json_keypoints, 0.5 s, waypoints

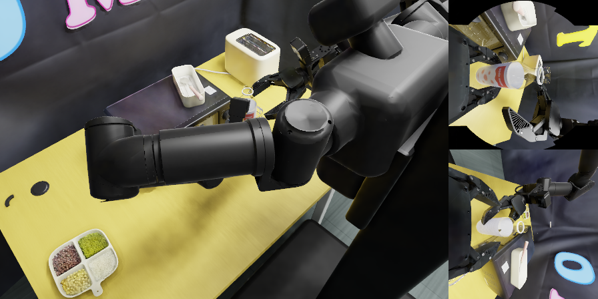R 300 -8 243, 29 86 -42, 95 -32 0, 96. L 314 8 181, 48 -77 -41, -85 -53 -1, 58. Camera -193 561 927, 48 -44 -76, -68 -74 0
{"right": {"points": [264.8, -110.4, 293.8, 245.3, 11.2, 243.1, 354.7, -26.3, 243.0]}, "left": {"points": [255.8, 100.6, 230.3, 280.6, -12.7, 180.5, 347.0, 28.4, 181.1]}}

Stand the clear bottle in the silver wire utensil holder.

{"right": {"points": [264.3, -109.9, 293.1, 244.8, 11.9, 242.7, 354.4, -26.1, 241.9]}, "left": {"points": [246.3, 74.9, 229.9, 271.5, -37.5, 180.1, 334.7, 0.7, 180.5]}}
